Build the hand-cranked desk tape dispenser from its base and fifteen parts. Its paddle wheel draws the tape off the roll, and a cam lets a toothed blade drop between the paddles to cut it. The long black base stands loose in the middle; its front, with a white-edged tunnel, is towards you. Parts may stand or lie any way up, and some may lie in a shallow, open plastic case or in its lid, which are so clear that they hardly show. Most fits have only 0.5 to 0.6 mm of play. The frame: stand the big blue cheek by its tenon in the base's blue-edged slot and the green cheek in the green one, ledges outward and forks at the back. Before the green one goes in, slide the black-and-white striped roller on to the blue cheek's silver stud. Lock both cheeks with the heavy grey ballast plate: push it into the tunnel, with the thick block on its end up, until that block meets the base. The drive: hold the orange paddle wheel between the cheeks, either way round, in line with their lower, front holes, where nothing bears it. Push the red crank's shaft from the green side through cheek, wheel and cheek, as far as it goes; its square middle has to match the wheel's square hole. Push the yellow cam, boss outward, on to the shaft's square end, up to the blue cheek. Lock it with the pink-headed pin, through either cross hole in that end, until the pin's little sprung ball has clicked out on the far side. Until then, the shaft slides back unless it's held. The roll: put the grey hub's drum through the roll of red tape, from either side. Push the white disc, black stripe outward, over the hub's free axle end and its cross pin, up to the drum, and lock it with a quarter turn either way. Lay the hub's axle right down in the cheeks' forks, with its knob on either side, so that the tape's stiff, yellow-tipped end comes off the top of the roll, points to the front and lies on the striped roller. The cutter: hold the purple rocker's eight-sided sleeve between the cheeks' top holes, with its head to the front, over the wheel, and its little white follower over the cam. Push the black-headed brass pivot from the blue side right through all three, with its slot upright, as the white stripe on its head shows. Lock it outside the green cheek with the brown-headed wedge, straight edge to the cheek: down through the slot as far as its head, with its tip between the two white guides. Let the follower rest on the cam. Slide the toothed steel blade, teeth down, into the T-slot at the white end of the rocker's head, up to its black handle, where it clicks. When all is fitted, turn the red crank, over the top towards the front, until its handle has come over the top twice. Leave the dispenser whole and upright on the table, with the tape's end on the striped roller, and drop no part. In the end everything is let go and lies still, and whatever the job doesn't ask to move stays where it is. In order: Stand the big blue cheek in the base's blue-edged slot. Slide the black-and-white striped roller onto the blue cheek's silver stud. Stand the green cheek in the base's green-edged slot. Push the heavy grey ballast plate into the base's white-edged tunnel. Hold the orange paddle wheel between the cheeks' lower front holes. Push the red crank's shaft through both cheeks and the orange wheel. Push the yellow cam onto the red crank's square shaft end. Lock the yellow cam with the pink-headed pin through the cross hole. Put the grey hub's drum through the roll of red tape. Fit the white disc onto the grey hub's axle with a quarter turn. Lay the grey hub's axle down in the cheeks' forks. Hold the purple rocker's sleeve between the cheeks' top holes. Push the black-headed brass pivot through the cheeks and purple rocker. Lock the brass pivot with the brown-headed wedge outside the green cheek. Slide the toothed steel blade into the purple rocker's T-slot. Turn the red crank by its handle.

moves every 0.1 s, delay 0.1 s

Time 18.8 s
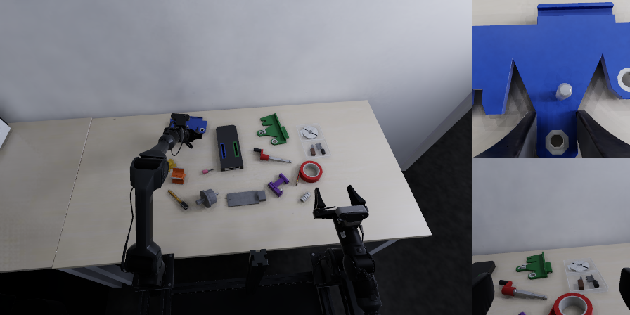C557 R574689352488502599599507511100 L438747446504580560600500492032

hold
hold
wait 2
R491497503496495491460 L500491499
R482495505492490481460 L500481499
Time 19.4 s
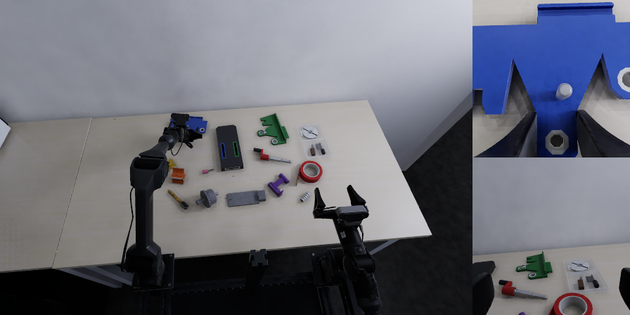C557 R573689352488503599599506512087 L438747446504580560600500492032

R472492508490483469460 L503466496500500498490
R467490509490479461465 L506453494500499497490
R464490511492476456477 L517438484501500494490
R464490512494476454491 L525429473501500491490
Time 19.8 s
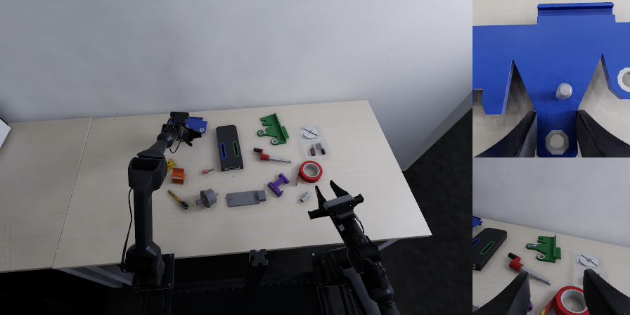C557 R565687354473519594593478531038 L439741443506583555600499492032

R464490513497476453500 L536431459499501487490
R463490515500476453500 L542438450497502485490
R461489517504477453500 L543447442496503484490
R459488518507478454500 L542453438496503484490
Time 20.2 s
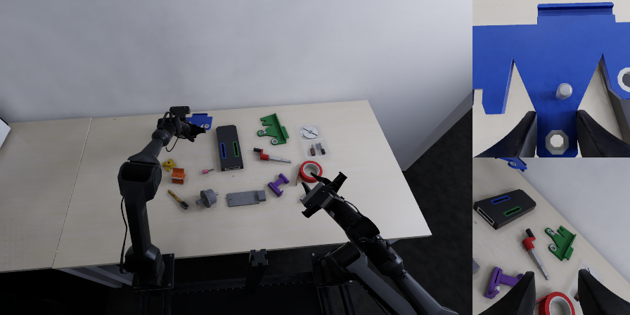C557 R550683358461542582550435557033 L451720427519584550598483492032

R453486519512478456500 L540458435496504484490
R448485520514477457500 L539461433496504484490
R439486518518477458500 L537464430496505483490
R432487517520476459500 L536466428495505483490
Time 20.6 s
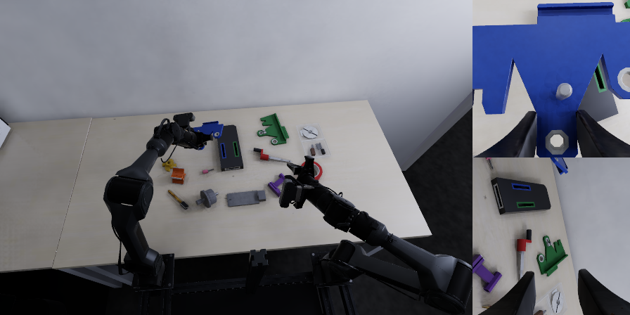C557 R533679364462550578498415553033 L464709404536583542593465490032

R428492515521478464500 L533469427495505483490
R426495514522479467500 L531471427496506483490
R437502514518483475500 L526476436497505485490
R448505515514487482500 L522479444498505487490
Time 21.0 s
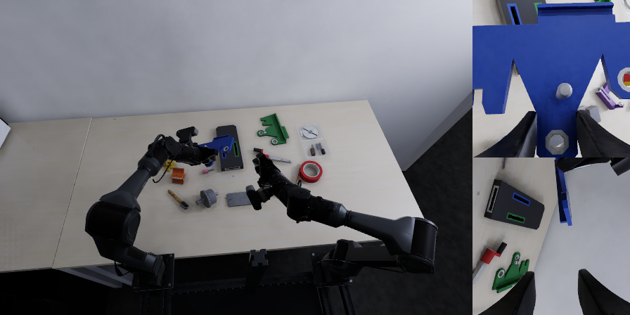C557 R511680367461549578457415532033 L474702383551579535586450488032

R465508518509493490500 L513484467499503491490
R476508520505496495500 L507489485501501495490
R486504514503498499500 L503493498
R493499510 L501495501
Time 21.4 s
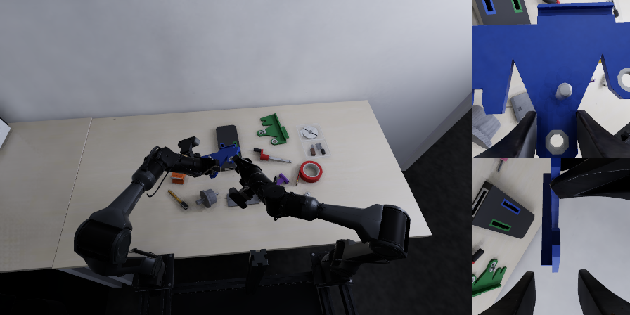C557 R499684372460547578443420519033 L478698372559575530581442486032

R497496505 L501495502
R498495504 L501494502
R499496503 L501495502
R499496503 L500496502
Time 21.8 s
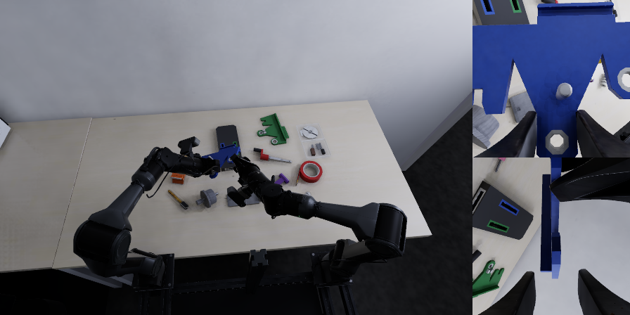C557 R498684373460547579444420519033 L478697372559574531580442486032

R499496503 L500498502
R499498502
hold
hold
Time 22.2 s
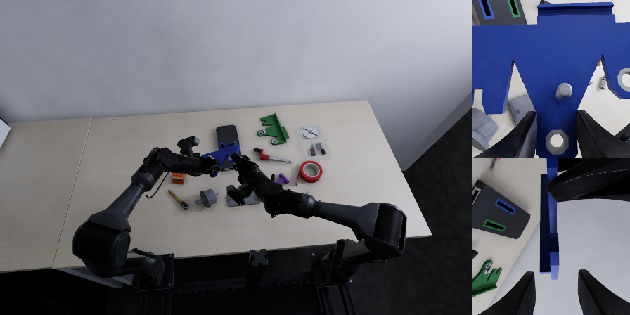C557 R498683374459546579445419518033 L478697372559574532580442485032

hold
R498504506
R495507512498500500500
R495506511
R495505510
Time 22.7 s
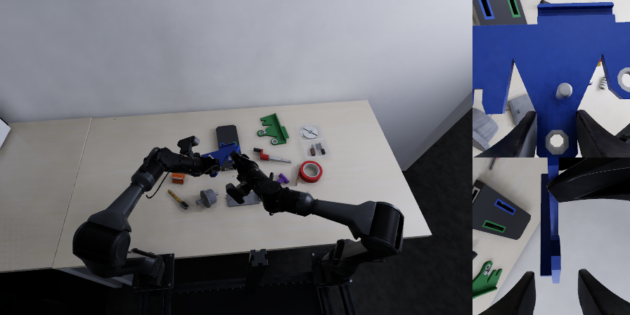C557 R497685377460546579445419519033 L478697372559574532580442485032

R495506508
R495506508
R496505508
R496504507
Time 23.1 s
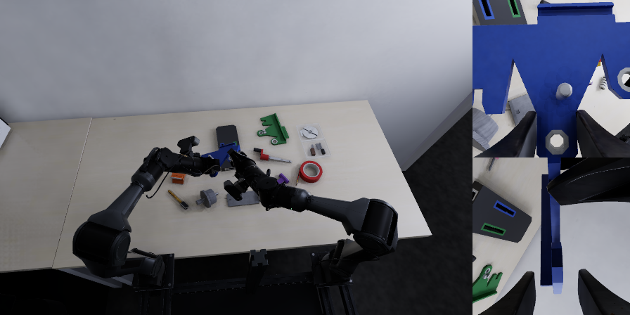C557 R495687379460547578444419520033 L478697372559574532580442485032

R497502506
R497502506
R497502506
R498502504
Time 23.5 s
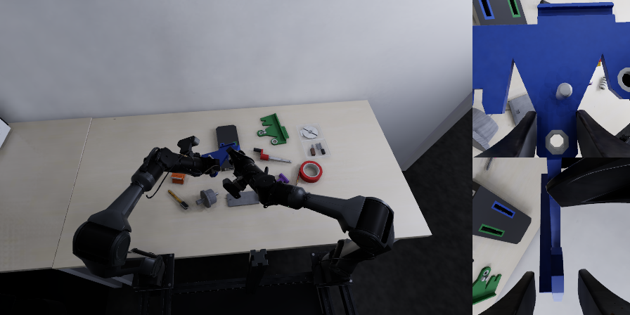C557 R494688381459547578444419520033 L478697372559574532580442485032

R499501502
hold
hold
hold
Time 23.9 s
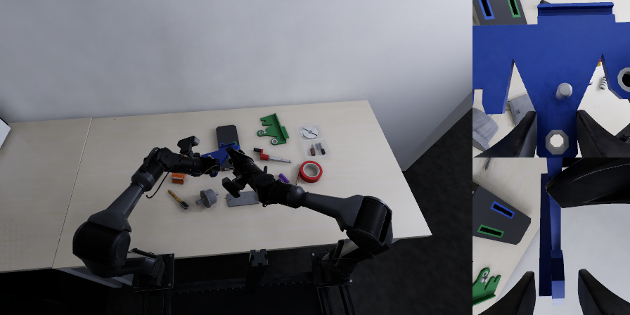C557 R494688382459547578444419520033 L478697372559574532580442485032

R500499500501500500467
R500499500501500500467
R500500500500500500481
R500501500500500500493
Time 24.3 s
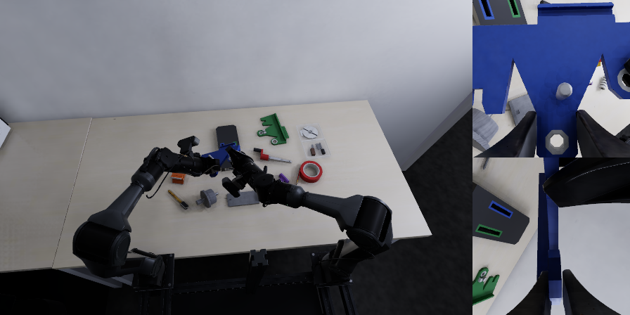C557 R494688382459547578445419519008 L478697372559574533580442485032

R501501499500500500493
R500501499500500500493
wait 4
L500501499499500500514
L500501499499500500507
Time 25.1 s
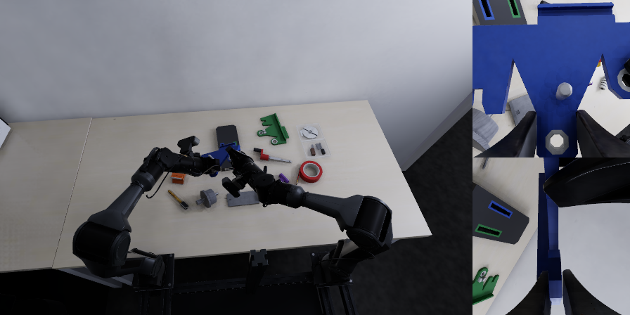C557 R494688382459546579445419519008 L478697372559574533580442485032

L500501499499500500505
hold
R500496500
R500496500
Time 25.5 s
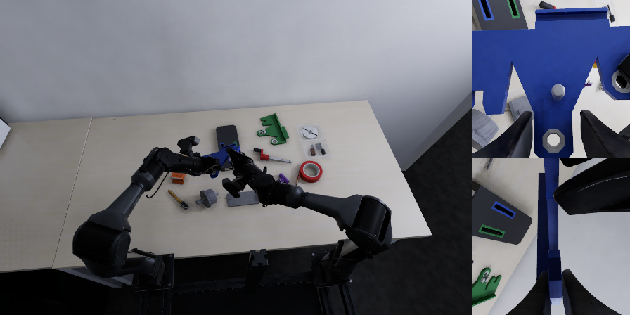C557 R494689382460547578444419520008 L478697372559574532580442485039

R500497500
R500497500
R500497500
R500497500
R500497500
R500497500
R500498500
R500498500
R500498500
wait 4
L494493498
L488485495
L478474500502495501500
L469466507505489503500
